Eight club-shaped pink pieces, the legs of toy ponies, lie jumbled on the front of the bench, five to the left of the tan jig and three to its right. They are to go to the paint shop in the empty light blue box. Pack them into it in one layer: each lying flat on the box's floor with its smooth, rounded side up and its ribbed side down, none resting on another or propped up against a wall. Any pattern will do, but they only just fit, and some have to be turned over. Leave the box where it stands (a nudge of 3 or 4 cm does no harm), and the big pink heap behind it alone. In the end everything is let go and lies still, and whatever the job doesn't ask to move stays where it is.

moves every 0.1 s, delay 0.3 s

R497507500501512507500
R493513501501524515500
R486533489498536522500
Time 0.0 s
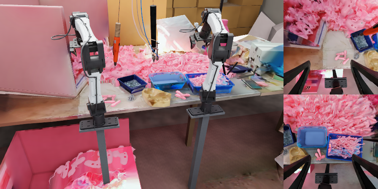C530 R589609581491588547598498522098 L416609545490587549598500519098

R479545480497542526500
R475555472495546527500
R475556473495549528500
R475555477496552528500
R475556478495553528500
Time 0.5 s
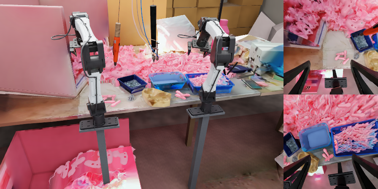C530 R583627572488590542597520486098 L416609545490587549598500519098

R475557476495549525500
R475559474494544522500
R481547478495534515500
R486535484496526511500
R494515497500518507500
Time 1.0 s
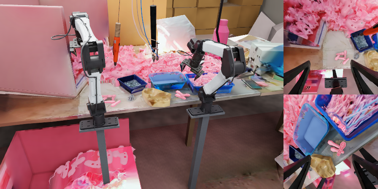C530 R572652559484591537572537441098 L416609545490587549598500519098

R499505503502513504500
R501498505502508502500
R502498504502505500500
R503499503501503499500
R503499502
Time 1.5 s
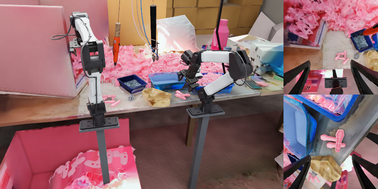C530 R567663552482592536552540424098 L416609545490587549598500519098

R503499502
R502500501
hold
hold
hold
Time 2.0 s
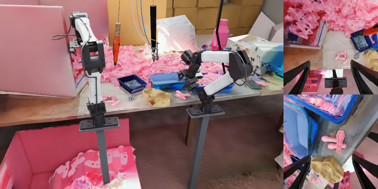C530 R567663553484591537550540423098 L416609545490587549598500519098

hold
R500500500500500500460
R500500500500500500460
R499502499499502500460
R498504499497503500475
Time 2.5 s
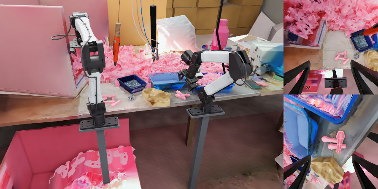C530 R568663553484591537550540423079 L416609545490587549598500519098

R493513497490503497484
R488521494485502493500
R486527494481501490500
R486525495483501489500
R491521498486502491500
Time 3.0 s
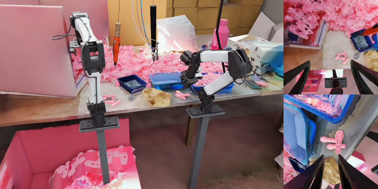C530 R567666552487594532549535420034 L416609545490587549598500519098

R494516499489502492500
R498513499491502493500
R500512498492501494500
R501507497495501496500
R501503497497501498500
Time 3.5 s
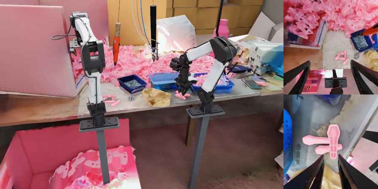C530 R563678551503600508553506415034 L416609545490587549598500519098

R500499497
R500499497
R501499497
R501499497
R501499497
R501499497
R501499498
R501499498
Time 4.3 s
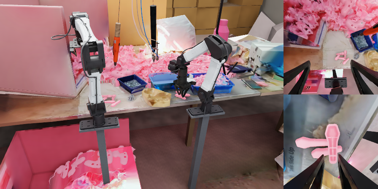C530 R563680550506600505553501415034 L416609545490587549598500519098

R501500498
hold
hold
hold
hold
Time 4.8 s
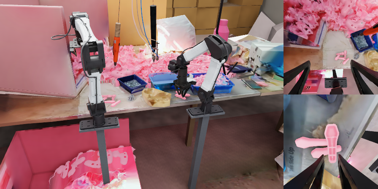C530 R564680550506600504552500415034 L416609545490587549598500519098

hold
R500500500500499500466 L513503499499511503460
R500500500500499500466 L525506498498522507460
R500499500500499501483 L552513494498540512469
R500497500501500501483 L572516490499554515489
R501486506511499504483 L585517487501564517495
